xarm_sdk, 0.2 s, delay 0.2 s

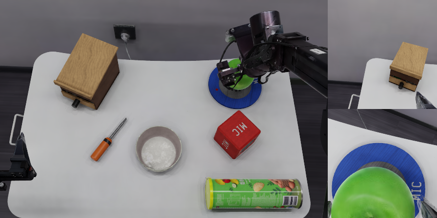R 496 -215 76, 36 13 -92, 34 -94 -1, 87. L 249 300 227, 98 -1 -19, 0 -100 5, 87. Camera 7 0 865, 43 -2 -90, 0 -100 2
right.set_servo_cartesian([495.7, -214.5, 75.9, -179.6, -22.3, 19.5])
right.set_gripper_position(839)
left.set_servo_cartesian([249.4, 299.9, 227.4, 165.0, -78.4, 14.6])
left.set_gripper_position(845)

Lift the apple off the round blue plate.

right.set_servo_cartesian([498.0, -212.6, 69.7, -179.8, -22.4, 19.6])
right.set_gripper_position(846)
left.set_servo_cartesian([249.4, 299.9, 227.6, 164.9, -78.4, 14.6])
